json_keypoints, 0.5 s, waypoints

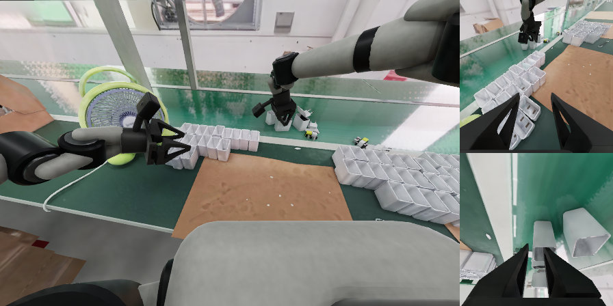R 560 -157 47, 2 -34 -94, 100 8 -1, 26. L 359 187 117, 45 -79 -42, -88 -47 -6, 55. Base. Camera 61 60 375, 70 0 -71, 0 -100 0
{"right": {"points": [557.2, -115.9, 159.5, 536.9, -158.7, 46.9, 582.3, -155.1, 46.5]}, "left": {"points": [304.3, 281.1, 167.1, 325.7, 168.9, 114.6, 391.5, 204.2, 119.5]}, "base": [0.0, 0.0, 0.000]}

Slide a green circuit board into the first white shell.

{"right": {"points": [554.9, -125.2, 199.0, 532.4, -167.9, 86.3, 582.3, -165.4, 86.5]}, "left": {"points": [345.5, 219.3, 165.0, 358.7, 106.1, 111.3, 428.0, 138.1, 115.4]}, "base": [0.0, 0.0, 0.001]}
